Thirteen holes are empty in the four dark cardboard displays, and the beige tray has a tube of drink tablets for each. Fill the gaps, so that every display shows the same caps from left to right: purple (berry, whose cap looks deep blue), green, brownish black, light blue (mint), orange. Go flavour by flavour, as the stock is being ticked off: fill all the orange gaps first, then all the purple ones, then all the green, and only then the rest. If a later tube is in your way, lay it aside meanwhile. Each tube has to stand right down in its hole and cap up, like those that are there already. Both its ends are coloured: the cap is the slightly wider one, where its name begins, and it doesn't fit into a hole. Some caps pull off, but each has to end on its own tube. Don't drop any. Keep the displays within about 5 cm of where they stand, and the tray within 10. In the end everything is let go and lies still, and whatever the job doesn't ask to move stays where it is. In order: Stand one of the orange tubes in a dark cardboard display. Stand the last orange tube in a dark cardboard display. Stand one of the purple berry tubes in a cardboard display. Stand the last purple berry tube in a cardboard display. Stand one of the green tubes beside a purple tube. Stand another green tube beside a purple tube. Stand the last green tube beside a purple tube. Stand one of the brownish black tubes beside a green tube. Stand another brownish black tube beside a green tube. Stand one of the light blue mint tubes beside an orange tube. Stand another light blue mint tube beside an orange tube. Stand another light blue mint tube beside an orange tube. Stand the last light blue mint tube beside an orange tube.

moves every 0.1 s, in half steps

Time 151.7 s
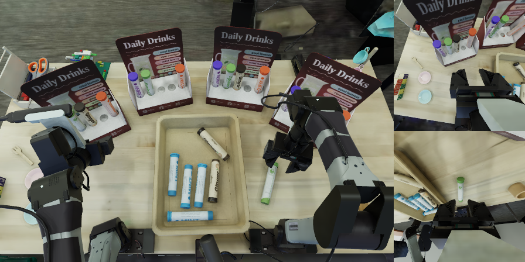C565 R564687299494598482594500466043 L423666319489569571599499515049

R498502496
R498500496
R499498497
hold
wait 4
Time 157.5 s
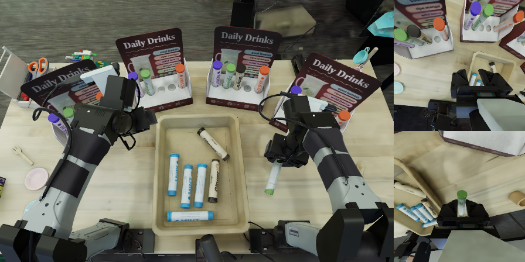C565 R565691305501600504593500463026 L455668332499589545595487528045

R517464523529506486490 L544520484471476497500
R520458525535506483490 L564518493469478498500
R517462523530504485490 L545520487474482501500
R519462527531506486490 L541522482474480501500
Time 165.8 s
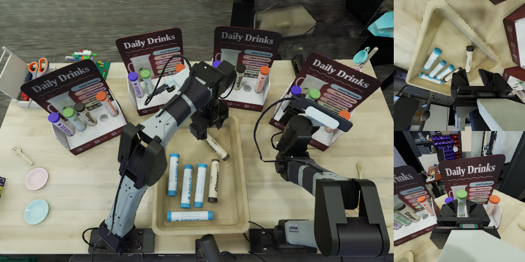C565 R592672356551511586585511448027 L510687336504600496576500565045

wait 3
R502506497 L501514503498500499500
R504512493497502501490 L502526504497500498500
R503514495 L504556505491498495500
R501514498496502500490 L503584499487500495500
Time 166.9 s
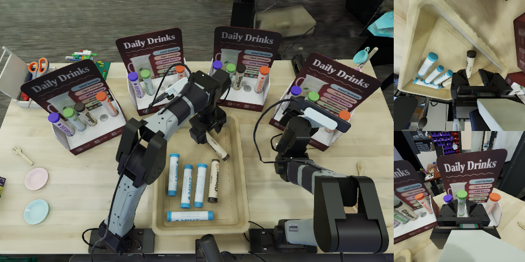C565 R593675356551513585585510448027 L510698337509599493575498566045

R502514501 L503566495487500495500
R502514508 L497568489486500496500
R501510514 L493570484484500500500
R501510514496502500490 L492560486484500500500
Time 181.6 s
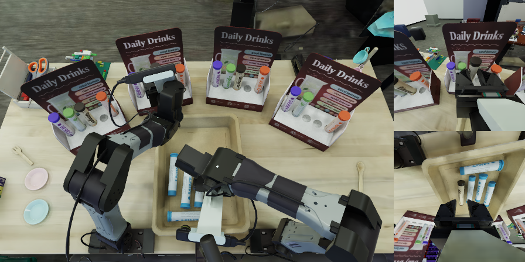C565 R508688293501600509401500512038 L464670382466521592594505534027

L506512522505506503490
L509510521506506501490
L508512523503506502490
L507516525503506502490
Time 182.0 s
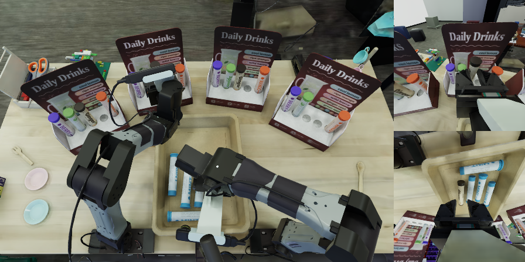C565 R508688293501600509401500512038 L463670385466519592594504534027

L507518520503506502490
L508518514501506503490
L510514510
L509512508
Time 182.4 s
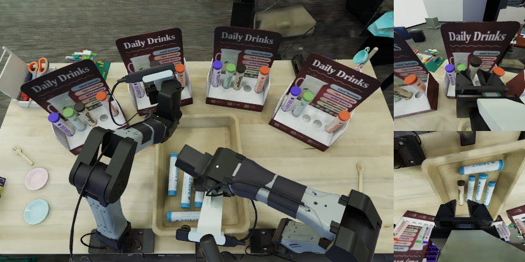C565 R508688293501600509401500512038 L463671386467518593594504533027

L509512508
L509514508
L508514507
L504510505
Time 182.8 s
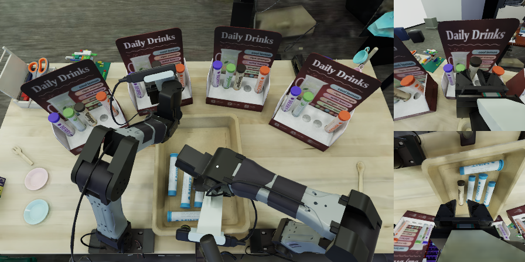C565 R508688293501600509401500512038 L464673387468518593595505531027

L503502502
hold
hold
hold
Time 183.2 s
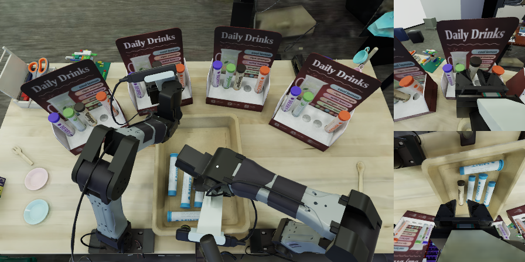C565 R508688293501600509401500512038 L464673387469518593595506531027

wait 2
R499512502 L500502500
R498522503
R498548508 L500506500
R496566511 L500512500
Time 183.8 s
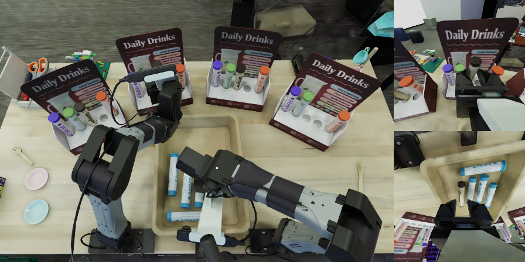C565 R509692293502600509401500512038 L464673387469518593595505531027

R493554512 L500512500
R492554514498498499500 L500516500497500501490
R488550516 L498518499
R495544513 L498516499
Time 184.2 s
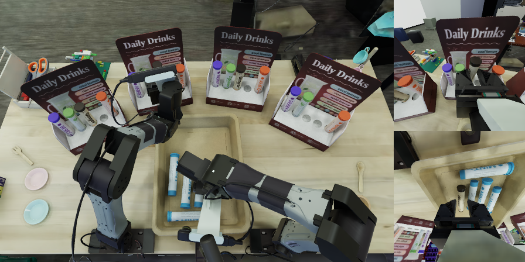C565 R508700293502600509401501511038 L464674387469518593595505531027

R499542509 L498520499495500501490
R498536511 L498524499495500501490
R499528509 L498522499495500501490
R502526508 L500526500494500503490
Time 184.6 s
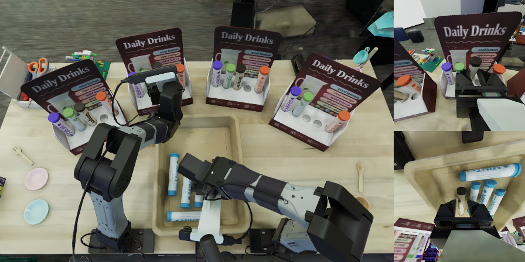C565 R508704294501600509401500511038 L464675387469518593595506531027

R501522505 L500528500494500503490
R504522505 L500528500494500503490
R505518503 L500530500492500502490
R504514505 L500534500491500504490
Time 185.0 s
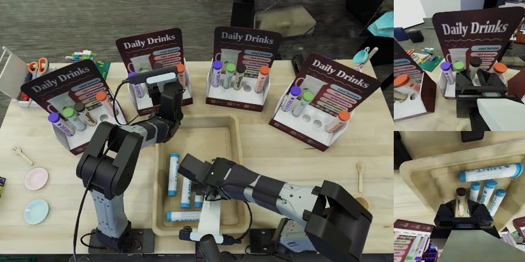C565 R508706294501600510401500511038 L464677388468519593595507531027

R505512503 L500532500491500504490
R505512503 L500532500492500502490
R505512503 L500528500492500502490
R503510502 L500522500494500503490
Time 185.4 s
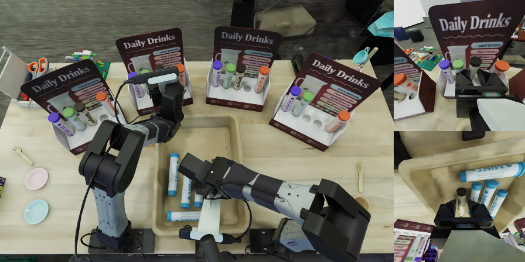C565 R508707295502600509401501511038 L465680388468520593595508531027

R502504501 L499518497495500501490
L499516497495500501490
L499516497
L499516497
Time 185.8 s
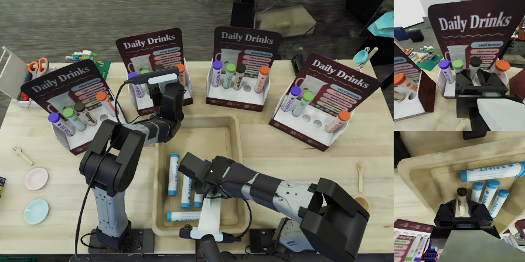C565 R508707295502600509401501511038 L465680388468521593595508531027

L499516497
L499514497
L499512497
L499510497
L499510497
L499510497
L499510497
L499508497
L499508497
L499508497
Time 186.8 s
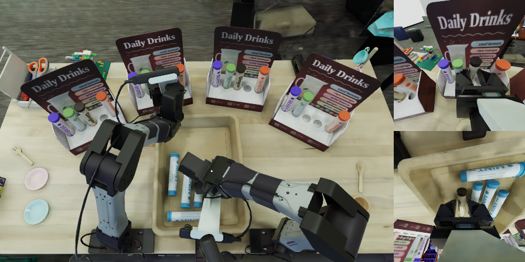C565 R508707295502600509401501511038 L465681388468521592595509531027

L499508497
L499508497
L499506497
L499506497
L499504497
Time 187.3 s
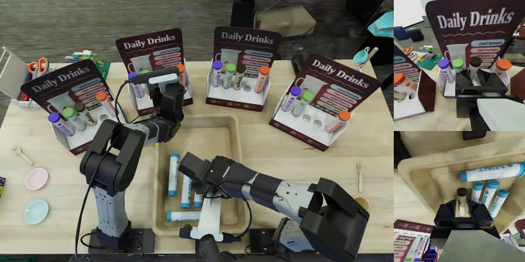C565 R508707295502600508401501511038 L464681388468522592595509531027

L499504497
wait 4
R500500500500500500471 L499504497499498502514
R500500500500500500471 L499502497499498502514
R500500500500500500484 L499502497500500500511
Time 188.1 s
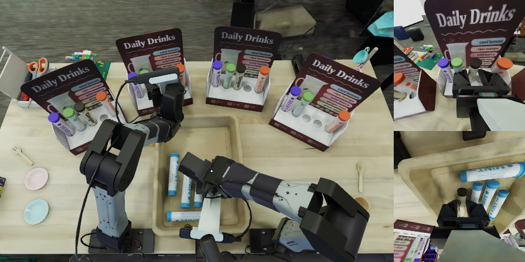C565 R508707295502600508401501511026 L464682388468523592595510530038

R500500500500500500484 L498496499
R500500500500500500484 L499494502
L501490503
R496470502501500503490 L502488504
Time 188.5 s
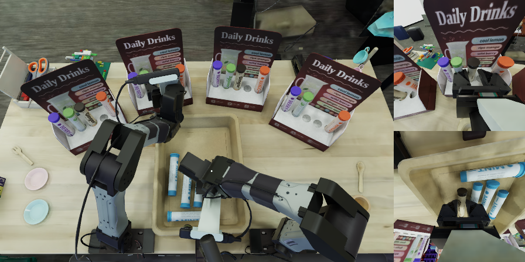C565 R508707294502600508401501511026 L464683387468524592595511530038

R491442504504500505490 L502490504
R490438506503500506490 L502490504
R490418510509508512490 L501490503
R499408509510514515490 L501492503
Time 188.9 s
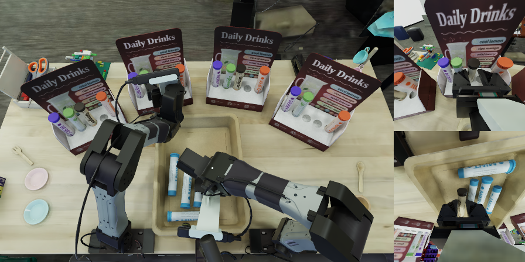C565 R507699295500600509401499511026 L464682388468523592595510531038

R505422512513524521490 L502494501
R503440518515532527490
R504452521515536530490
R502458524514538531490
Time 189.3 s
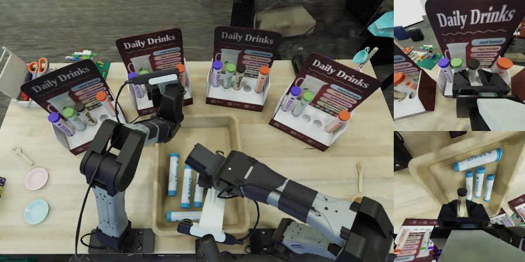C565 R509690297491598515404487524026 L464682388468522592595509531038

R499452530518540536490
R496446535521542540490
R497446537522542543490
R501448542522544543490
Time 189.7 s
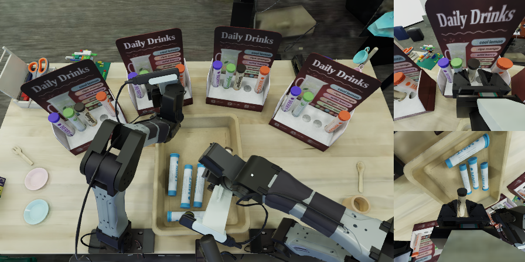C565 R512684300480595524413471540026 L464682388468522592595509531038

R503452546522546543490
R505452547523546544490
R507452548523546544490
R509450549525546545490
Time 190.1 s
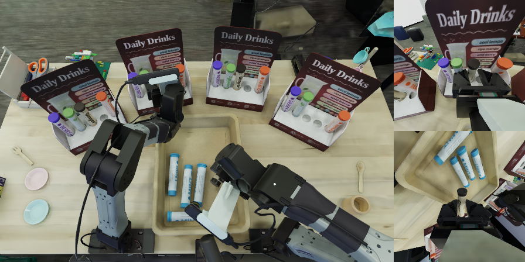C565 R517680303471589535429456554026 L464682388468522592595509531038

R510450550525546545490
R512448551525548545490
R514448552525548545490
R515446555527548546490
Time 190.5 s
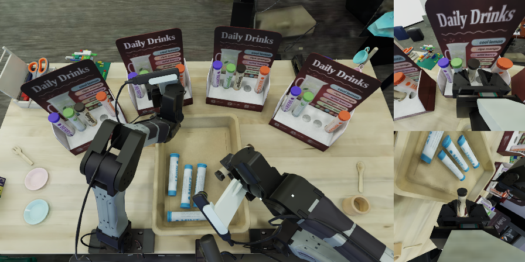C565 R523677306467582547449443564026 L464682388468522592595509531038

R517446554527548546490 L501494487500498500500
R518444552529548547490 L502490473
R520442553528548548490 L504490461501496498500
R523440552529550549490 L509486452
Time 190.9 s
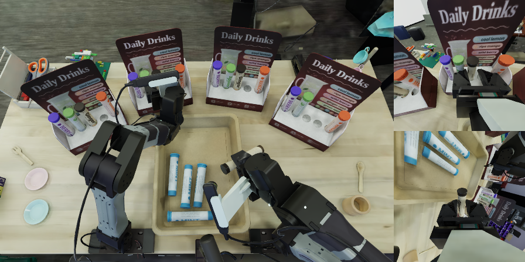C565 R529676309466574558473433569026 L464683385467523591594510532038

R525438553529550549490 L517478443505498496505
R526436552529550549490 L518476437506500497505
R530434552529550549490 L520480429499500497500
R533432551531550550490 L526484427494502499500
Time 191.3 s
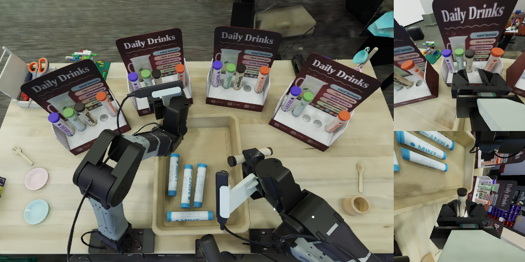C565 R536674312469565569499427568026 L468682375469524592595510530043

R535432551531550550490 L534488434483504497500
R536430549533550551490 L533498438473506498500
R537428547533550551490 L530514436462506501500
R540428546533550551490 L527522433457506503500
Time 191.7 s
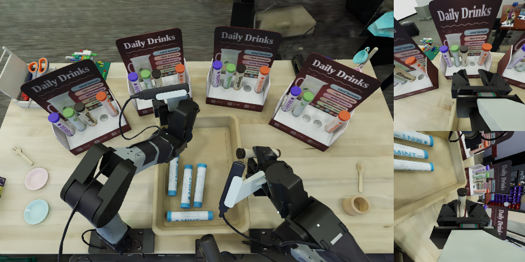C565 R543672314476556579526425561026 L475679367473533590596510525043

R544428544533550551490 L531520426453508501500
R548426541534550552490 L533520420452510500500
R549424540536548553490 L531520410447510499500
R550424538536548553490 L530520404444510500500
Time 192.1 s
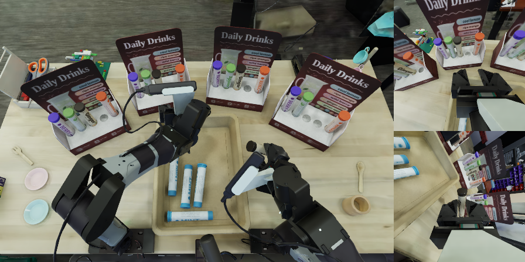C565 R551671316485548586550428548026 L482680357478551583598513518043

R550424538536548553490 L528518396442510501500
R547424534535548551490 L525516389441510503500
R536428530533536542490 L511516409452506502500
R537426528536536542490 L508512406454504503500
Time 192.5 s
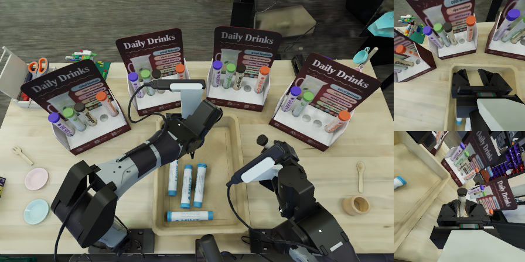C565 R557670317495543590568436534026 L488680346483568571598515509043

R542428527536538542490 L508508398451504504500
R536430525535534536490 L509502413459504504500
R540428523535536539490 L512500408457504503500
R544428523537538540490 L508508398452504507500
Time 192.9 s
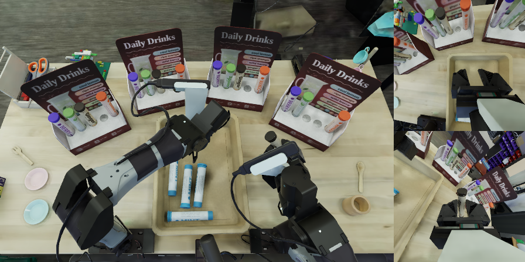C565 R562669318503539592579443522026 L492678336487579560599514504043

R540432523536536537490 L506508406457504507500
R543432522536536537490 L509512401453504510500
R545432522537538540490 L505516395447504511500
R544432521536534537490 L502516404452502511500
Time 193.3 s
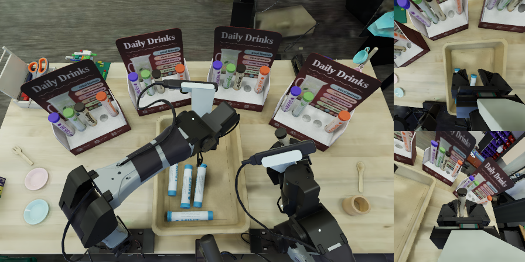C565 R568668318513536592588452506026 L498677325490588546599512498043

R544434521536536537490 L503512398450504510500
R544434521538536538490 L503510391449502512500
R539436520537534533490 L500510401454502512500
R546436520539538536490 L502512397451502513500
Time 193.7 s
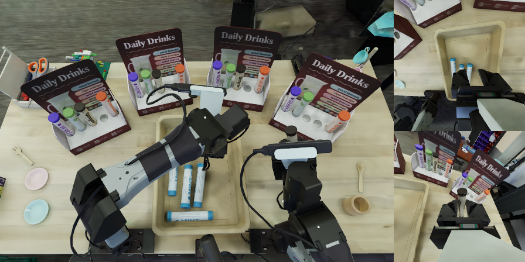C565 R573668319522535591593463492026 L503676314492595530599511494043

R551434520542540538490 L501514390445502515500
R545434519541534533490 L495512409454500515500
R546434520543536534490 L491518416457500514500
R548434521543538537490 L486522425459500515500
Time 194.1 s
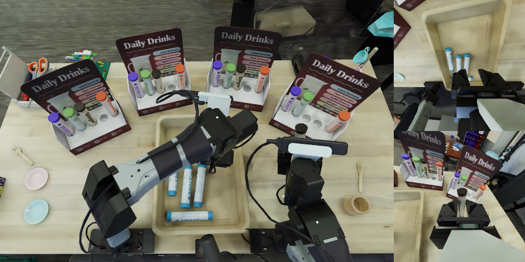C565 R578668319531533589594475476026 L507678305491599513599510490043

R558438527544544539490 L485534443463500516500
R564436530548548541490 L487548455466500515500
R558432543551544536490 L480546467473500515500
R550424550554536531490 L476540474479500513500
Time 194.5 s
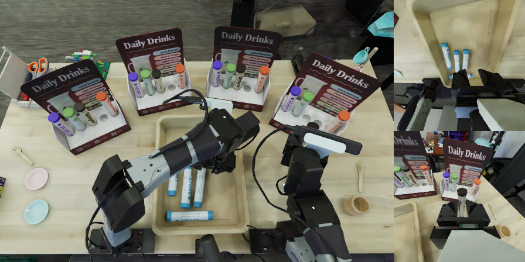C565 R586672322544536582590489457026 L508683302489599503599511490043

R540416551553530524490 L475532479483502513500
R529412549553520517490 L476524482484502512500
R520408546552514509490 L473518482486502513500
R516408544550510506490 L472514481486500513500
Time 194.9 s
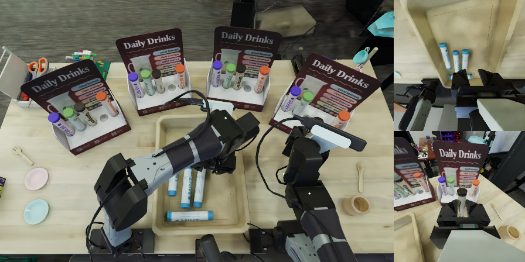C565 R589672327548534581586497450026 L509685302489599502599511489043

R512414539545508503490 L470512480488500514500
R511422534540506502490 L470512480488500514500
R510428531537506503490 L470512480488500514500
R510430531536504502490 L472512481489500512500
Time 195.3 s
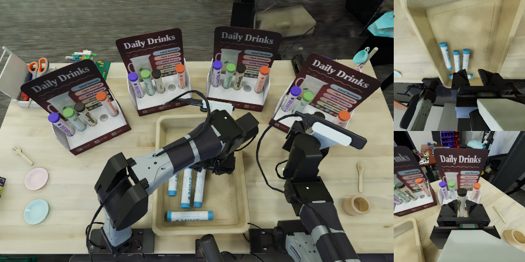C565 R589671331549531582586500449026 L507686301488599500599512489043

R508434530534504501490 L478508483490500510500
R507432525534504501490 L485502487493500508500
R506430517534504501490 L492498493
R506430513532504500490 L497498498
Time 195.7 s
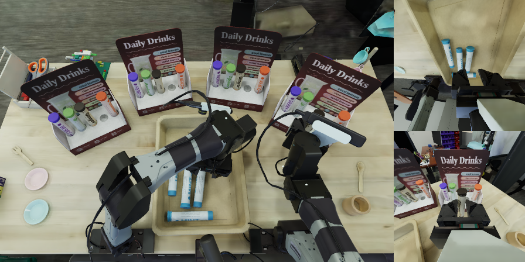C565 R590671333549530582586501449026 L505687299483599496598516488043

R507434511531504499490
R507436511530504501490 L503498502
R506438510530504501490 L503498502
R507442508528504500490 L503498502
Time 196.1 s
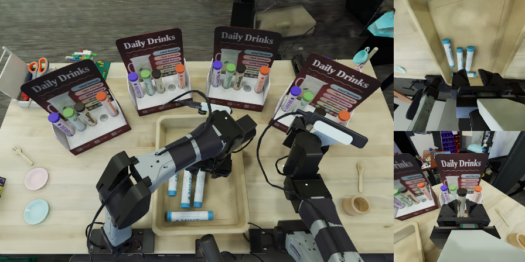C565 R590669334549526583586503449026 L505687299483598496598516488043

R506450506523504500490 L503498502
R504460505519504499490 L503498502
R505472503512504500490 L503498502
R503484502507502500490 L503498502
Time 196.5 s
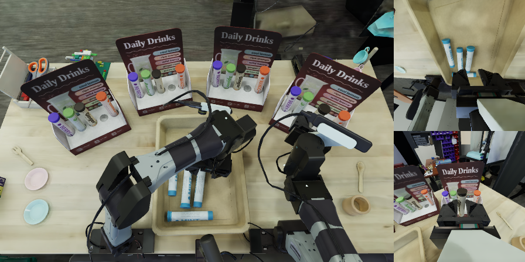C565 R590664334550519584585508448026 L505687299483598496598516488043

R500494500 L503498502
R499498502 L503498502
hold
R498504499
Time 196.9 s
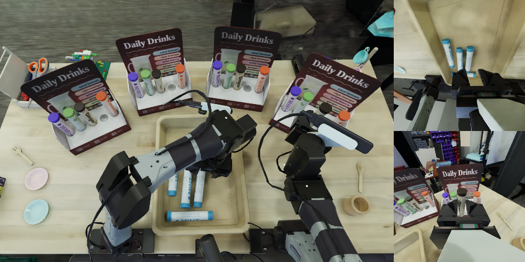C565 R591663335551518584585509447026 L505687299483599496598516488043

R498504499
R498504499
R498504499
R498504499
R498504499
R498504499
R500506500
R500506500
R499504502
R497504501
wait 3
